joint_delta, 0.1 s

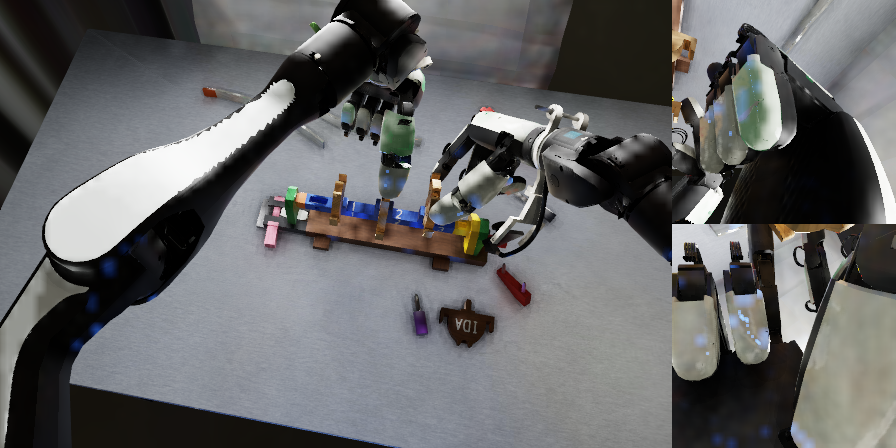R joints -14 -73 81 -1 -24 -14, 484 -74 132, -21 88 -44, -87 3 48, 68, tips 37 121 70, 40 29 81, 24 77 -1, 40 74 -13, 55 71 -26. L joints -1 -107 119 13 65 34, 502 -1 148, -59 -33 -74, 79 -2 -62, 89, tips 13 -131 84, 17 -18 93, 15 -74 14, 32 -73 3, 49 -72 -7. Camera 152 16 750, 40 6 -92, 14 -99 0

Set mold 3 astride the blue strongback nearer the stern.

R497499501500499501457t500500500i500500500r500500500 L501503499501500498505t500500500i500500500r500500500
